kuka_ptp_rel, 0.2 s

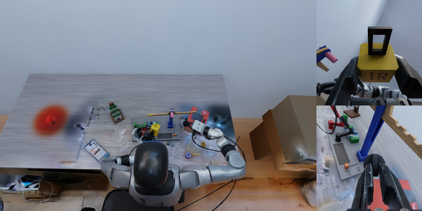R joints -34 -92 56 -5 57 -26 32, 294 -168 153, 52 74 -43, 85 -41 32, 9. L joints -30 39 -74 -19 -111 -49 -56, 228 10 237, 39 -45 80, -79 29 54, 46. Camera -99 -28 1049, 50 3 -87, 2 -100 -2

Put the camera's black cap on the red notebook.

R: PTP_REL {A1 -7.42, A2 1.15, A3 0.38, A4 1.41, A5 2.49, A6 20.97, A7 2.13}
R: GRIP(0.0)
L: GRIP(1.5)
